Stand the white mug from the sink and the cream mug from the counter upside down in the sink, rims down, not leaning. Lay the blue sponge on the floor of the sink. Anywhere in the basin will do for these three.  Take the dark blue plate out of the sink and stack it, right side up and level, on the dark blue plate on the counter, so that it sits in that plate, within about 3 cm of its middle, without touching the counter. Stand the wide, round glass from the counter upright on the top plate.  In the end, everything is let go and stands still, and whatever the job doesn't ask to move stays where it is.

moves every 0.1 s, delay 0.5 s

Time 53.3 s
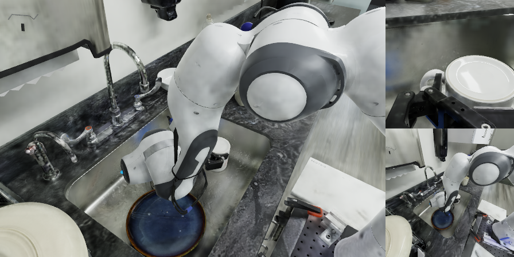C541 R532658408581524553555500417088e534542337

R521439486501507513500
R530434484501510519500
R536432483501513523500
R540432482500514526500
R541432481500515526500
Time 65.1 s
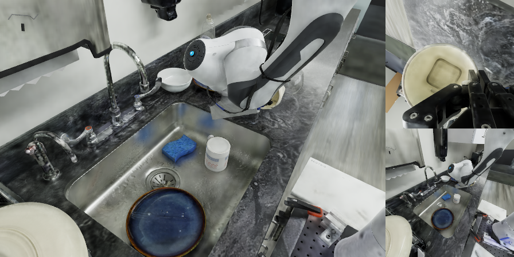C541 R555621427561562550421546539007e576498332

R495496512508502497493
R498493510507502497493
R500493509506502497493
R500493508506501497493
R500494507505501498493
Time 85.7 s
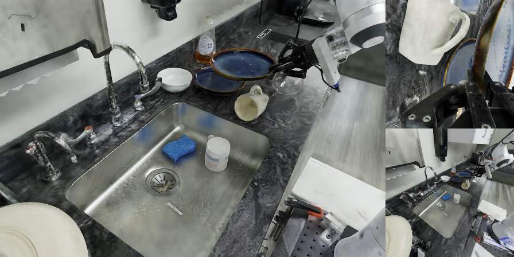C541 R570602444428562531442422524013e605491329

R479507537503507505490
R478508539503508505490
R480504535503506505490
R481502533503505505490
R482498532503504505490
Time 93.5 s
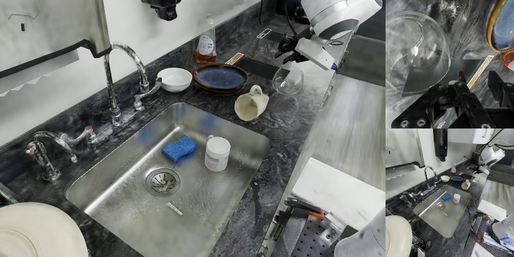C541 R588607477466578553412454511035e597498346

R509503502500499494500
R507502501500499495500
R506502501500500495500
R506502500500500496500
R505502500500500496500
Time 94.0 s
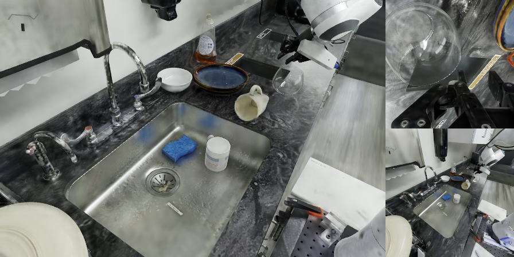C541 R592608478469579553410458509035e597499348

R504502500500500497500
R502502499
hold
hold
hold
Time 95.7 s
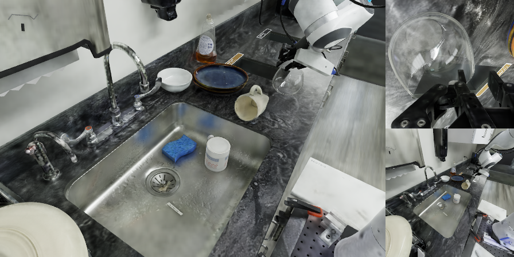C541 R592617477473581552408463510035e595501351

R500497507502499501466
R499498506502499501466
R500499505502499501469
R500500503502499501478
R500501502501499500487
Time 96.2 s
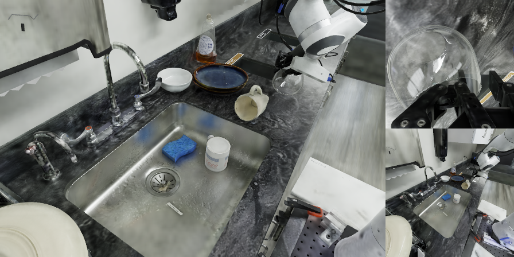C541 R591622477474582551407464510035e593503354

R499501500500499500494
R499501500500499500494
R499501499500500500494
hold
hold
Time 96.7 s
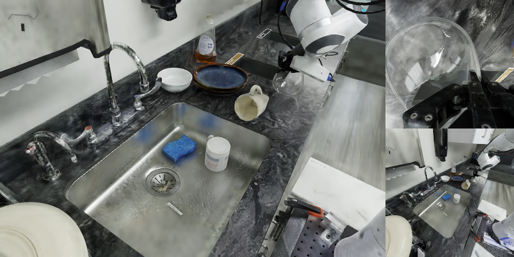C541 R592621479472580553408462509006e594504355

hold
hold
R499490499
R498478499499499500494
R488463499499494500494
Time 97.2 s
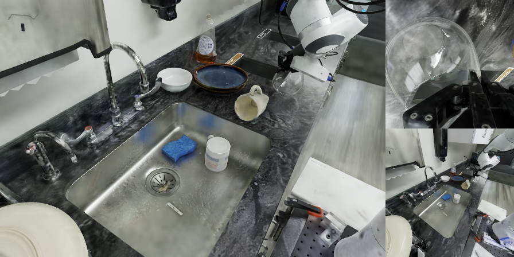C541 R592621479472580553408462508006e594504354

R477449498499490500494
R463435496499485501494
R454428493499481502494
R452438490498481502494
R454451489498483502494
R457464489498484501494
R471478490497489500494
R468486492497490500494
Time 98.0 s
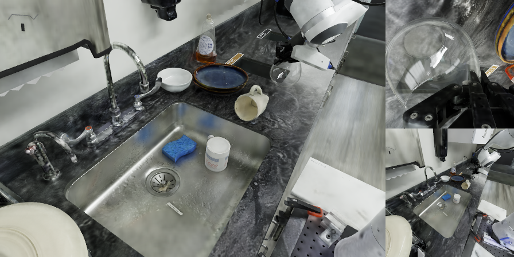C541 R585611481468580550407464497006e595501351

R464491492497489499494
R456493493498487499494
R465494496498489499494
R464497498498488498494
R463498499498486498494
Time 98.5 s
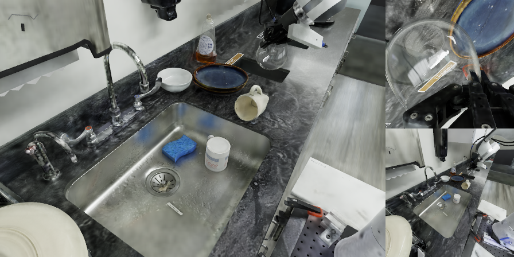C541 R569597480457579544410463479006e595498345

R458499499499485498494
R467498499499488498494
R468505499499487497494
R468512499499486497494
R466517499499485497494
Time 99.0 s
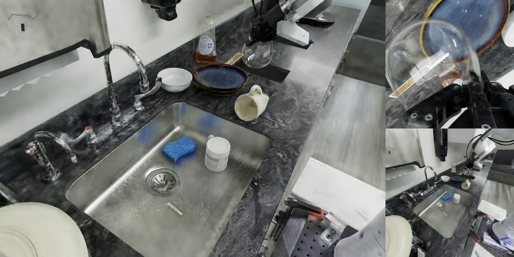C541 R554595478450579536414461467006e593499347

R472515500499488497494
R476514501499489498494
R480512501499490498494
R483509501499491498494
R486507501499492499494
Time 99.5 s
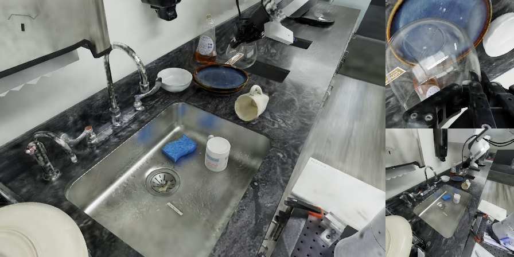C541 R540598478445579528420461454006e589502351

R488504500499493499494
R490502500499494499494
R492500499499495499494
R493500499499495499494
R493500499499495499494
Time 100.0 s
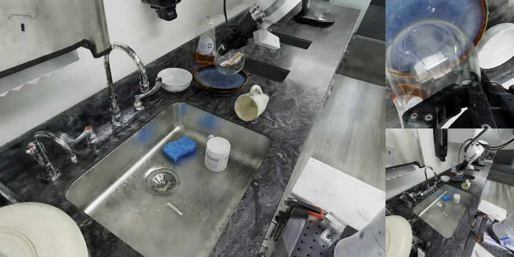C541 R530605478443580521426462445006e586507357

R493500499499495499494
R495498499499496499494
R498497499499497499494
R500495499
R501494498
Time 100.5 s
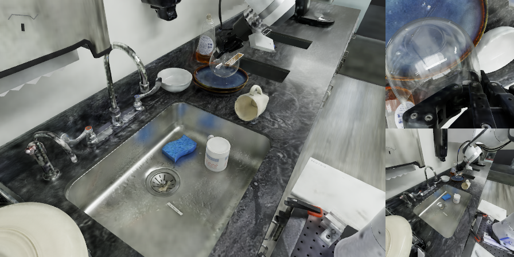C541 R527608478443580519429462441006e585510359

R501493498
R501493498
R502494498
R503496499
R504498498
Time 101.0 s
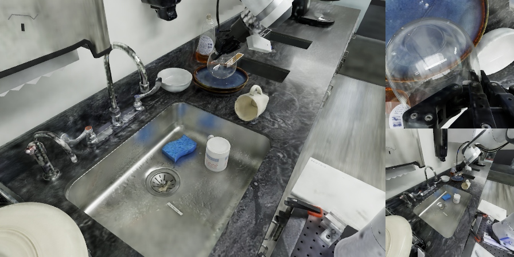C541 R525610478442580518430462439006e584511360

R503499498
R502499498
R500499498
R500499498
R500499498
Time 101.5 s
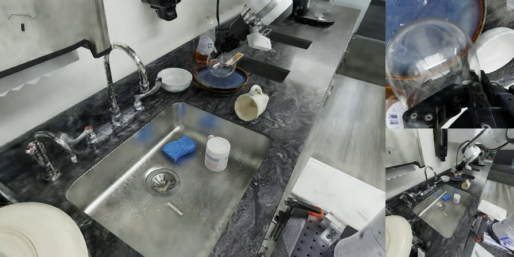C541 R525609478442580516431462438006e584511360

R499498498
R499499498
R500499498
hold
R500501498
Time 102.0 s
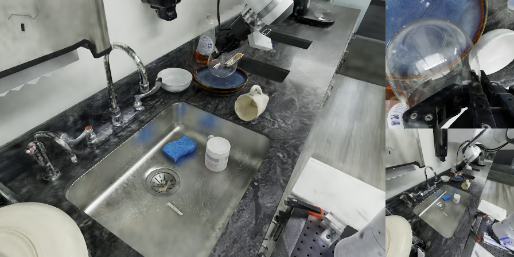C541 R525609478442580516431462438006e584511360

R500501498
R500501498
R500508498
R500514498
R500517499
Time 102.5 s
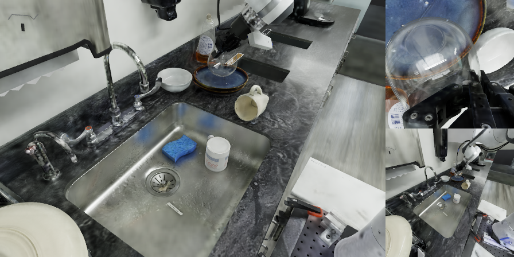C541 R525608478442580516431462439006e584511360

R499519502
R498515505
R498511507
R498507508503500501522
R498505509504500501522
R498505509504500501521
R498505509504500501512
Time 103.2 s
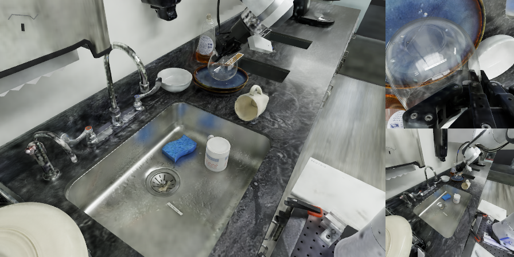C541 R526611476443581514430461440006e584511360

R499505508503500501500
R499505506
R500504505
R499502504
R499500503
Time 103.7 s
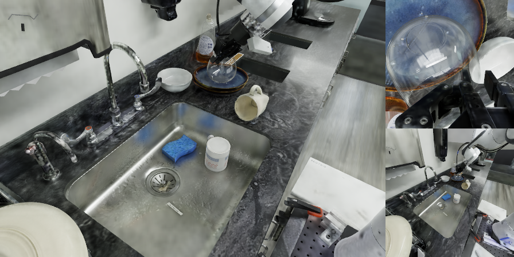C541 R525612476443581514430462439027e584511361

R499498503
R499498502
R499499501
R502489502
R505480504
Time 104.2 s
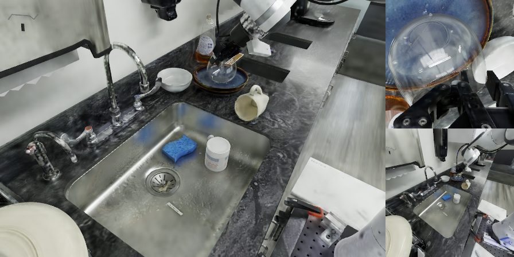C541 R525614477443581516431463438029e584512362

R513473500500497499500
R520469493500493498500
R531469480500487496500
R539470472501482495500
R537476469501483494500
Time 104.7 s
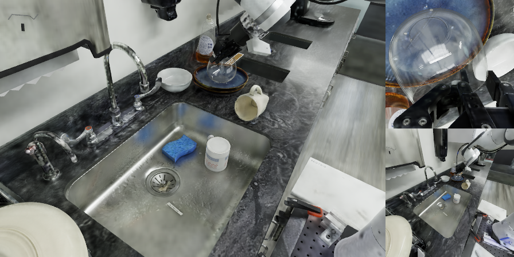C541 R525613479442580517431463438029e584512362

R540479465501481494500
R540481460501480494500
R537484461501481494500
R540482459501481495500
R542481458501480495500
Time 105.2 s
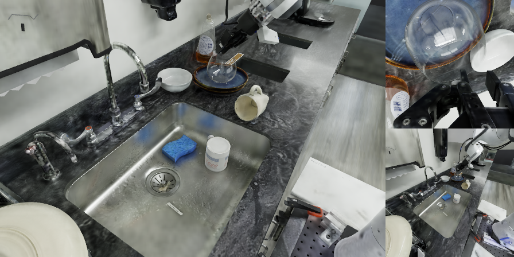C541 R532603480441580514437466430029e588509360

R539483460501481495500
R541483459501481496500
R543484457501480496500
R539487459500482496500
R542489458500481496514
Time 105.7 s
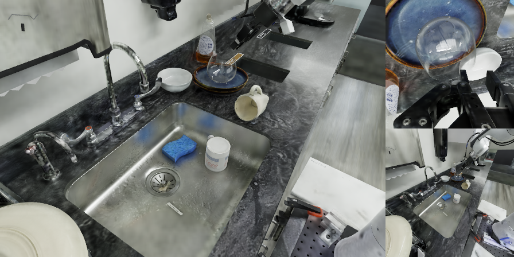C541 R543596473442582505453472416029e593505356

R543492456501480497514
R540494459500481497511
R542497457500481498518
R544498456501480498515
R540499458500482498515
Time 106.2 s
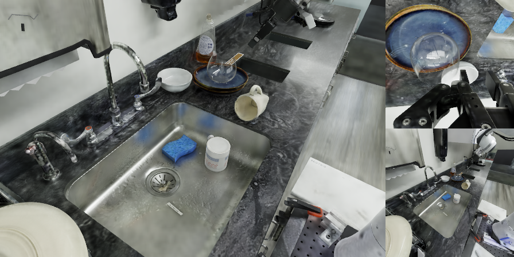C541 R555590464444583496473477406030e598501351

R542499457500481499525
R543499455500480500516
R540499458500482500515
R538503459500480501522
R535507460501477501514
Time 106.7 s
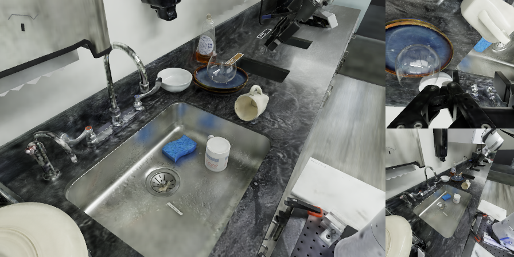C541 R568588455446583487496481402053e602499349

R522517468501475502513
R511526477500474503505
R497535487499475503500
R489542496499475503500
R489537501498479502500
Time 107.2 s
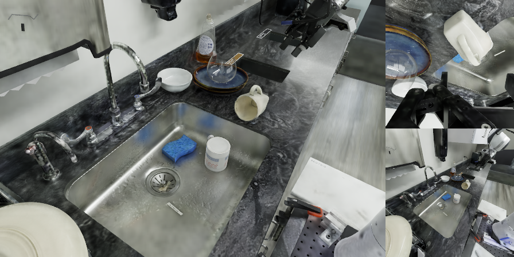C541 R581589446448582478519486403079e604498347

R488536505498480503500
R490533506498481503500
R491529506498482503500
R496520503498487501500
R499515502498488500500
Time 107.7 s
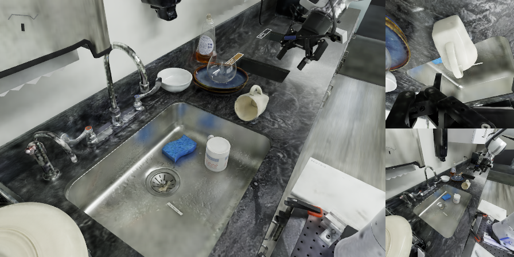C541 R580599442450580467547493412088e604502353

R501511501498490500500
R501509500498490500500
R502509498497491500500
R503509497497492499500
R505508497497493499500
